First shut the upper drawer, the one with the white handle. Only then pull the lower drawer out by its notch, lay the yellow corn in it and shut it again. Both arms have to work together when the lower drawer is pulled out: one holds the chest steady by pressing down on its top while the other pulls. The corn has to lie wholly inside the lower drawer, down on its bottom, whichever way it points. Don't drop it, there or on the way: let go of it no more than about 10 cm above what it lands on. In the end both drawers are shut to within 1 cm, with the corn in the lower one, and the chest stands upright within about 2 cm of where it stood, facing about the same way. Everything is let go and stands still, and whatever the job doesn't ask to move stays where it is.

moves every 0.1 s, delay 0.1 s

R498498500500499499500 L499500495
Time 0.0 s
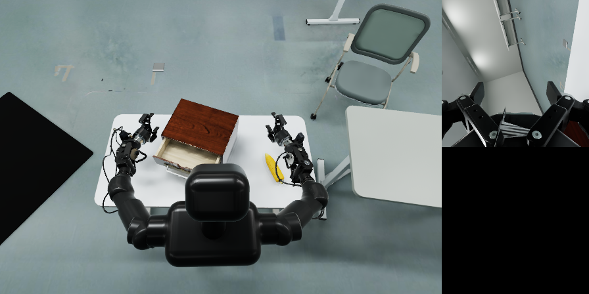C561 R561778444463515592520405523088e592748327 L412788448533529590485408536087e398745332

R495496499501499497500 L497500489
R490490499502498494494 L491501477501500502500
R487488498502496493493 L487501468502500503500
R492491499501497496500 L489503476
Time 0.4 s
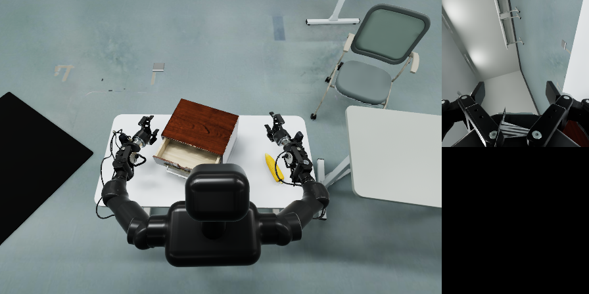C561 R558776444462515591515404522084e593747327 L412787443534528590487407534087e393745327

R493491499501498495493 L489504476500500502491
R489489499502497493494 L490501470501501502491
R486485499503496492500 L486503463501500503494
R486486498502496492492 L485503462501500503494
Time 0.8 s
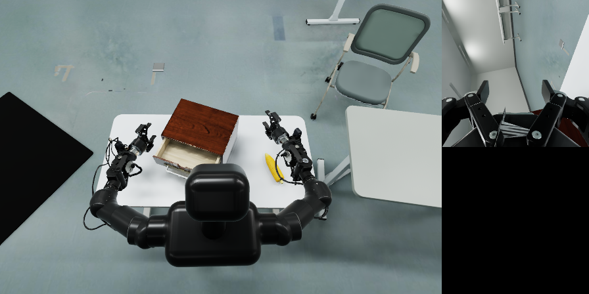C561 R554772443459516590505402520076e594744327 L409788431534527590489406532079e385743316

R484485498502495491493 L487503462501500503495
R484485498503495491495 L486503463501500503500
R491490499502498495500 L490503477
R490492498501498495492 L490503477500500502495
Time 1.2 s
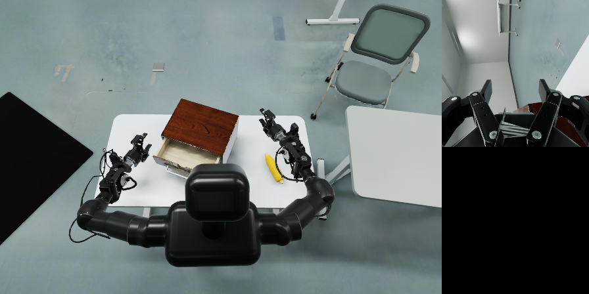C561 R547766442456518588493402517069e596741328 L405788418534526590492405530075e379739305

R486491497502496492493 L492500469502500502495
R482487497503495491500 L488504463501500503500
R490492499502498494500 L491504476
R488494498502497494492 L492504476499500502495
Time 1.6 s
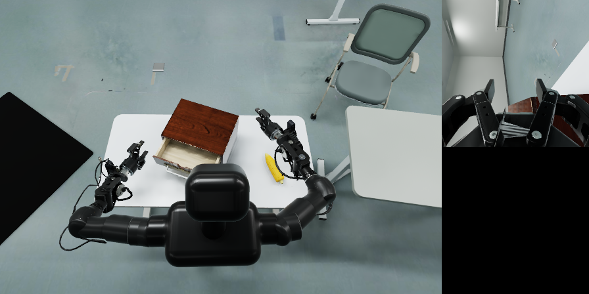C561 R542763441454521586483403514062e596738329 L402788407534524591495404528070e376734298

R483496496502496492492 L494502469501501503495
R480494495503495492495 L492505464501501504500
R478497494503495491492 L500506465501500503494
R476500493503495489493 L508507465501500503495
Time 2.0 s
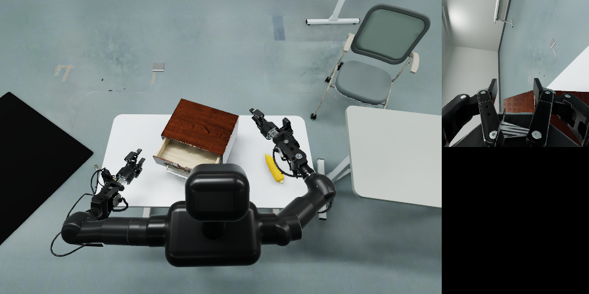C561 R536761439451523584471405510053e596736331 L401788395534523591499403525065e374730292

R478499494502495492500 L510507471500501503500e500498481
R479499494502496493492 L516507476500501503495e501504482
R478501494502496491492 L524510476500500502495
R476501493502495491495 L528509477501501501500
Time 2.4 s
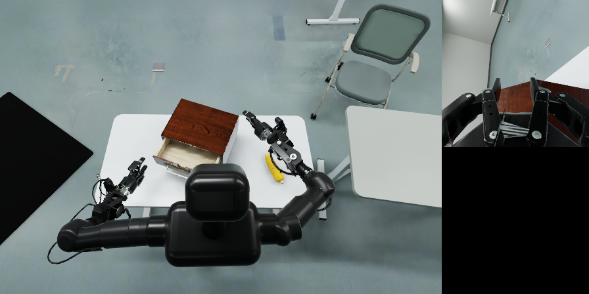C561 R527762437450527582458409505043e594735333 L407790385534523591504403523059e374729286

R477500494503495492492 L530506482
R477501494503495492493 L532506484500500501500e505516486
R476501493502495491500 L535504485501500501500e507519484
R476501493503495491492 L534506486
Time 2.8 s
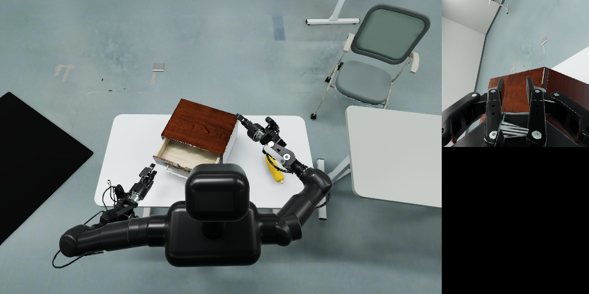C561 R518763434448531580447415498034e592734336 L419791378534521591508402520057e375733282

R475500493503495491492 L536504490
R477501493502495491495 L534501493
R473499492503494490492 L535501500e511525495
R469501491504494488493 L536500506e514529498
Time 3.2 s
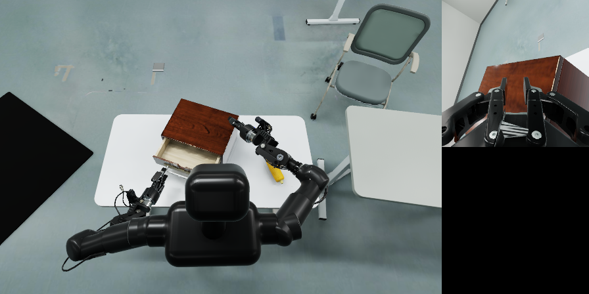C561 R509764431447536577436424491025e588732340 L433793374534522591508402520057e378741280

R477500494503495493500 L523499505
R476500493502495493492 L519498514
R473503492503494488492 L519499524
R466501490504492487491 L520496532
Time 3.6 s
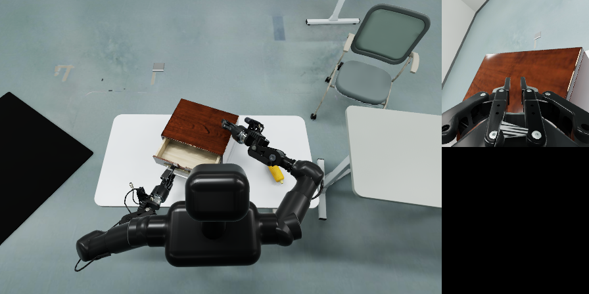C561 R500765429448540575426434484016e583730344 L442794378534523591507403521057e382749281

R468502490504493488494 L518496535
R480501494502496492500 L512496523
R485503495502495492500e488486508 L511496522
R487505497503495491500e487484508 L510499524
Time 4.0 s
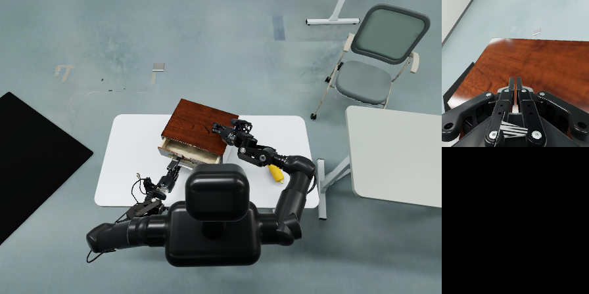C561 R490766425448545572419447475006e576727348 L448793389534522592507402521057e386756289

R487502497503496492500 L510497523
R490503498502496493494 L509497519
R493505498502496493494 L508498516e509509508
R495505499502497494500 L506498513e508508506
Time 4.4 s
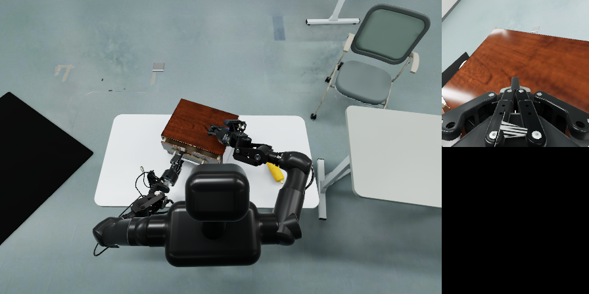C561 R486768424449549571415457468000e572722351 L451793397534522592507402521057e389759295

R496504499501498496500 L505498511
R498502500501499497500e494488503 L504498508
R499503500501498496500e494486503 L503498507
R498501501502498496500 L503499507
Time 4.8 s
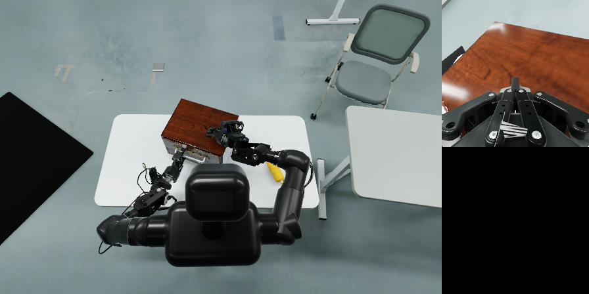C561 R484770424450551570414463465000e570720352 L453793401534522592507402521057e391762297

R499504500501498496500 L503499507
R499505499501498496500 L503499506
R500503501501498496500 L503499505
R499503500501498496500e494490502 L502499505
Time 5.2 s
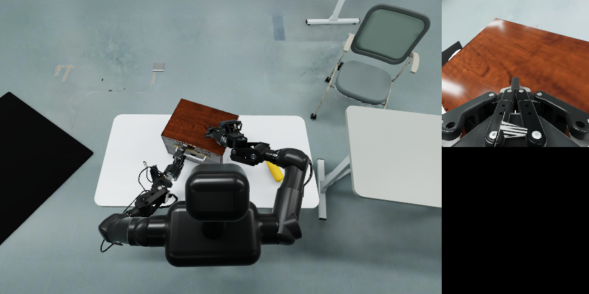C561 R484771424451552570413468463000e569718352 L453793403534522592507402520057e392762299

Re495491501 L502499503
L501499502
hold
hold
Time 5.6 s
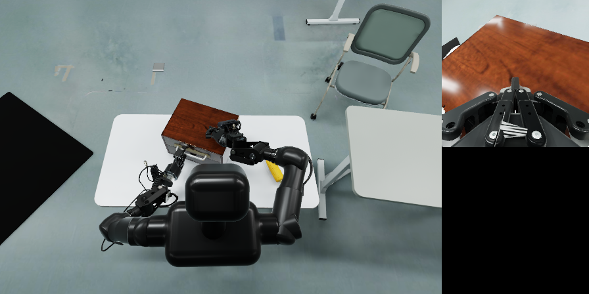C561 R484771424451553569413471461000e567716353 L454793404534522592507402520057e393762299

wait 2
R500502502 L500500493
R501504503 L498500486
R501506502 L495506474
R501507500 L493511466
R500505499 L495510476
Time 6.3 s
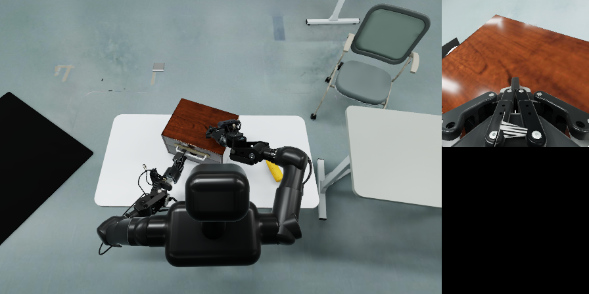C561 R484773425451553570413471461000e567716353 L453793398534520592506402519057e391762295

R500504499 L499520484
R501504500e497495501 L504528485
R501505499e497494501 L510536491
R501504499 L514533501
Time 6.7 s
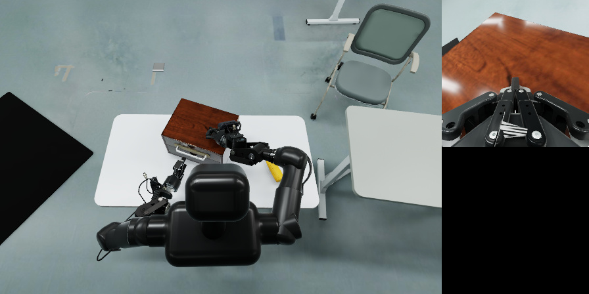C561 R484774424451553570413471461000e566716353 L454801391534521592507402520057e393763291

R501505498 L517523512
R501506497 L518515519
R502508497 L513506517
R502509496 L509502511
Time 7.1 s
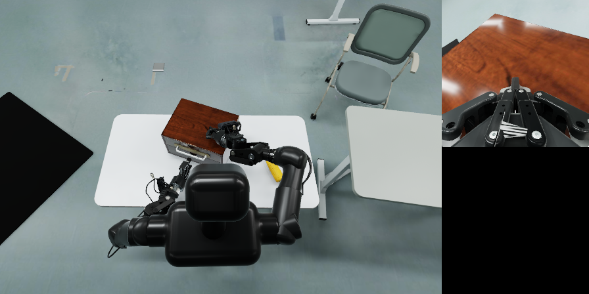C561 R484774425451552570413471461000e566716353 L459810396534522592507402520057e400769295

R502509496 L506501510
R502509496 L505501511
R502509496e498496500 L504501510
R502509496e498495501 L503502508
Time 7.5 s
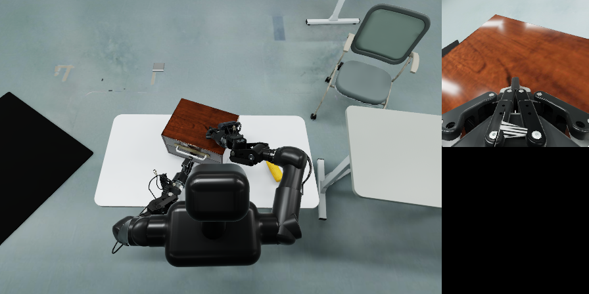C561 R484774425451551571413470461000e566716353 L461811401534521592507402520057e403770299

R502509496 L503505507
R502509496 L503508506
R502509496 L501511501
R502509496 L497514496
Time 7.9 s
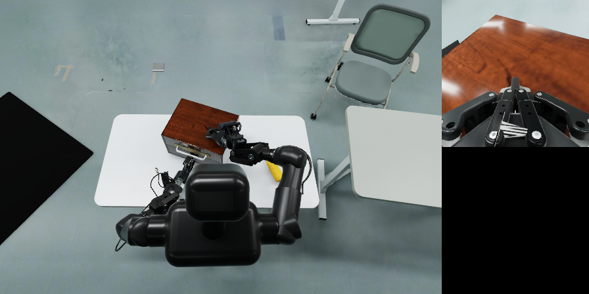C561 R484774425451551571413471461000e565714353 L463812403535520592506402519057e405771301

R502509496 L496513493
R502509496 L495512490497500502500
R502509496 L492512483497500502500
R502509496 L490512476497500501500
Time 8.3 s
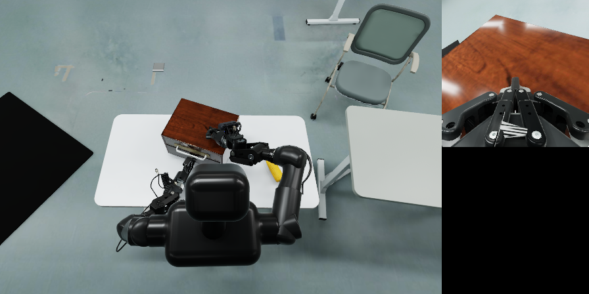C561 R484774425451551571413471461000e565714353 L463812402535518592506402517058e405772300

R502509496 L486512467497500501500
R502509496e497496500 L484512462497500502500
R502509496e497495501 L487512469497500502500
R502509496 L487512468497500502500
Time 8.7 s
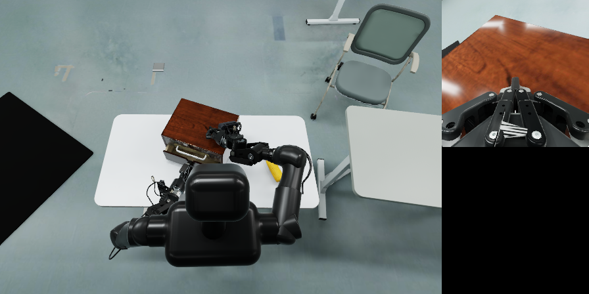C561 R484774425451551571413470461000e565714353 L459812392535518592506402517058e401770292

R502509496 L485512463496500501500
R502509496 L488512471496500501500
R502509496 L488512471497499502500
R502509496 L485512464497499502500e494491472
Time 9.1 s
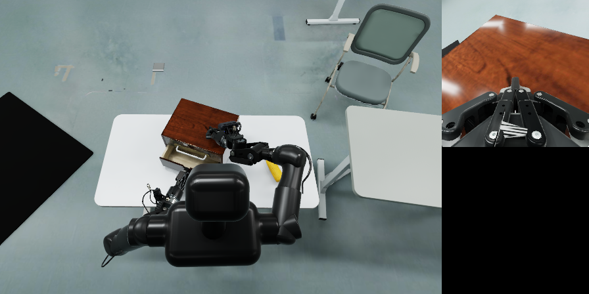C561 R484774425451551571413471461000e565713353 L455812382535518592506402517058e397767285

R502509496 L488512471496500501500
R502509496 L488512470496500501500
R502509496 L486511464496500502500
R502509496 L488512471496500502500
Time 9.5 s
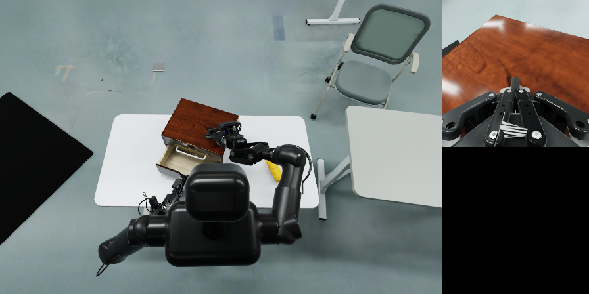C561 R484774425451551571413471461000e565713353 L451812372535517592506402516058e395764277

R502509496 L488511471496500501495e500491476
R502509496 L486511465496500501495e500489471
R502509496 L488512470496499501500
R502509496 L494510485496499502500
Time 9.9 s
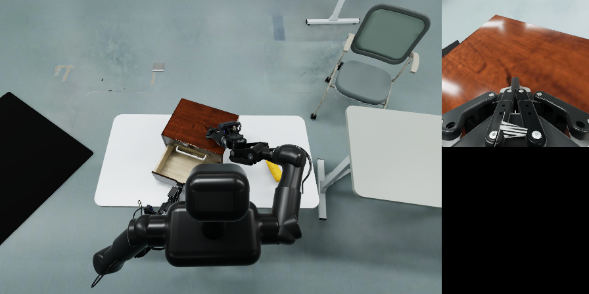C561 R484774425451551571413471461000e564713353 L448812362535517592506401516056e394760269

R502509496e498496500 L497507493496499502500
R501504498e497494500 L497499494496500501500
R500499499 L497491494497500501500e498490486
R500496499 L497487492e499489483
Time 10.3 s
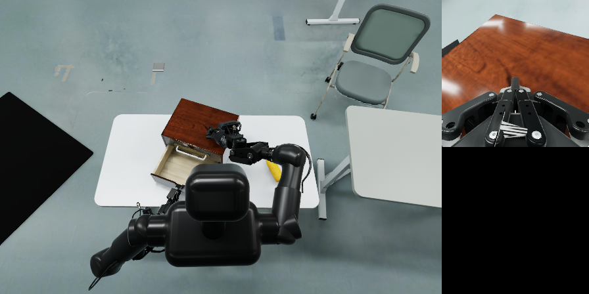C561 R484774425451552570413471461000e564711353 L447811360534520592507402519055e393758267

R500494499 L498488490
R500494500 L497491491
R501495500 L496492494
R501496500 L497494494
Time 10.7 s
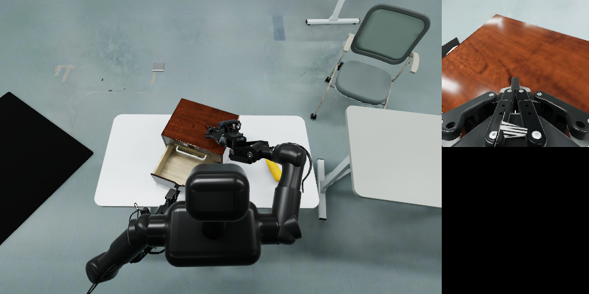C561 R484772424451553570413471461000e564710353 L446806358534521592507402519054e392754262

R500493500 L497493493e501492489
R500489499 L496491491e501490486
R500492500 L498496492
R500497500 L499500496
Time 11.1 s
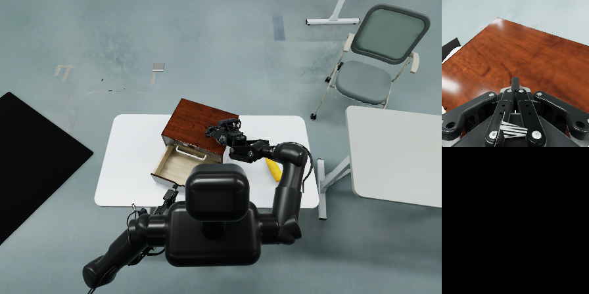C561 R484770424451553570413471461000e564708353 L445802356534521592507402519054e392751259

L500501498
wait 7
R504498498500500500514 L499501499
R508496497500500499505 L499501498
R520495492499500498500 L498502497
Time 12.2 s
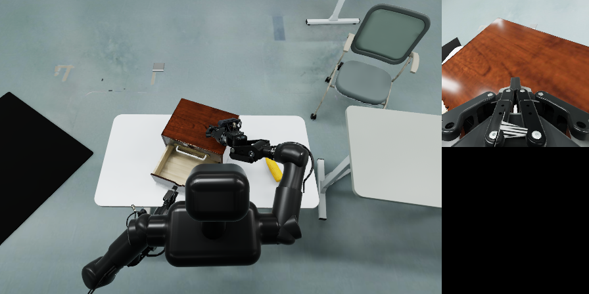C561 R485769424451553569413471461005e566707352 L445803355534521592507402520054e392751258

R528495487499500497500 L498503497
R534498486499501497512 L499504497499500500492
R534500485499500497513 L499503498499500500492e507501492
R535501484499500497508 L499503498500500500495e508501491
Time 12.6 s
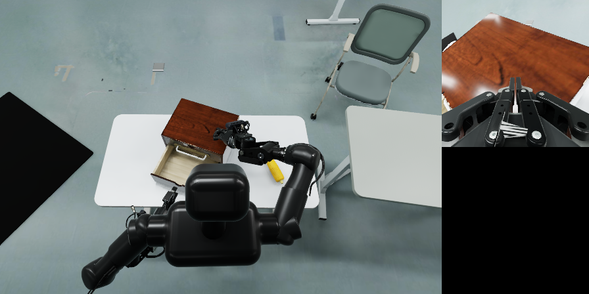C561 R495768418453556568412473461008e574703348 L444803354534521591508402520049e392750258

R534502484499500497511 L498504497500499500493
R533503484499500497510e521488484 L499503498499500500494
R533503484499500496506e520488482 L499502499
R521500491 Le506502495
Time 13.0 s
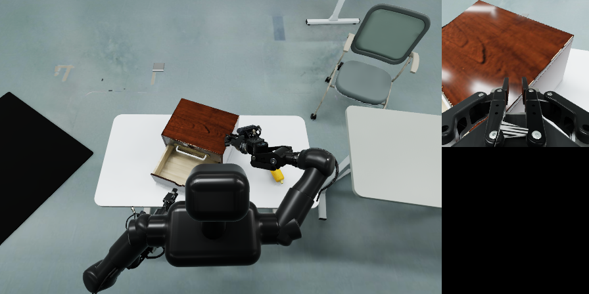C561 R509769411456560567411477461022e584699342 L444805353535522591508402521042e394751256

R522501490500501498510 L499502500500500500494e507502493
R528503485500500498510 L499503499500499499494
R533504484499500497506 L499503500
R522502490
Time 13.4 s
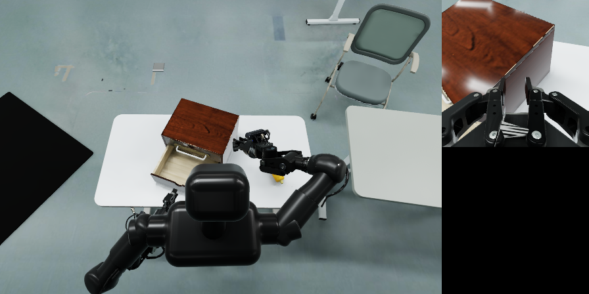C561 R519770405458562566410480461031e591697336 L444806352535522591508402521036e395751254

R522501490500501498510 L500501501500500500493
R528503485499500497510 L500501501500500500494
R533505483499500497506 L500502501e507503495
R522502491 Le508503494
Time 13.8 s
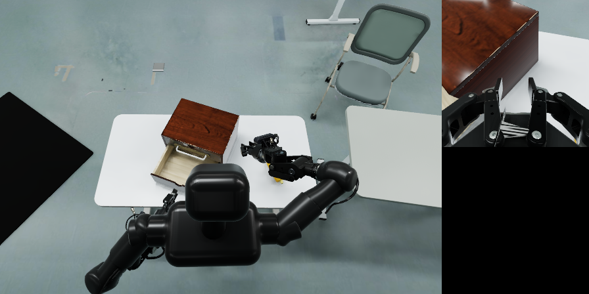C561 R529772400460565565409483461041e597696328 L444806352535522591508403521031e396751254

R522505490499501499510 L499502500499499500493
R526509485499500497510 L499502500499499500493
R532511483498501497506 L500502501
R520507490
